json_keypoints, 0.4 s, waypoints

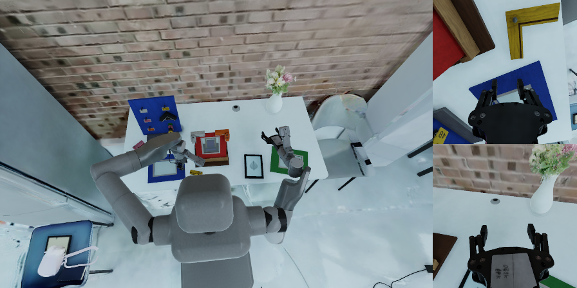R 465 -343 220, 94 21 -28, 22 -98 1, 70. L 388 133 55, 2 -3 -100, -93 38 -3, 35. Camera -121 -28 1220, 47 -2 -88, -7 -100 -1
{"right": {"points": [352.4, -367.9, 253.8, 454.9, -299.0, 219.5, 474.7, -386.6, 220.4]}, "left": {"points": [385.8, 136.1, 174.9, 362.9, 143.0, 54.1, 414.0, 122.1, 55.8]}}

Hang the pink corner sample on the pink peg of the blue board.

{"left": {"points": [459.4, 270.8, 167.6, 437.1, 284.2, 46.6, 486.7, 250.3, 48.7]}}
